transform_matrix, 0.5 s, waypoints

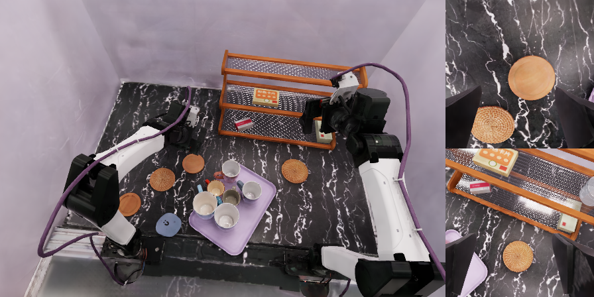R 379 -244 323, 84 29 -46, 32 -95 0, 90. L 365 173 108, 51 -15 -85, -27 -96 0, 90. Camera -93 7 893, 50 3 -86, 9 -100 1
right matrix: 0.433 0.320 0.843 0.379 0.145 -0.947 0.285 -0.244 0.890 -0.001 -0.457 0.323; gripper: 0.090
left matrix: 0.815 -0.273 0.511 0.365 -0.230 -0.962 -0.147 0.173 0.531 0.003 -0.847 0.108; gripper: 0.090

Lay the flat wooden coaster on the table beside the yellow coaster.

left matrix: 0.871 -0.250 0.423 0.374 -0.225 -0.968 -0.110 0.149 0.438 0.001 -0.899 0.062
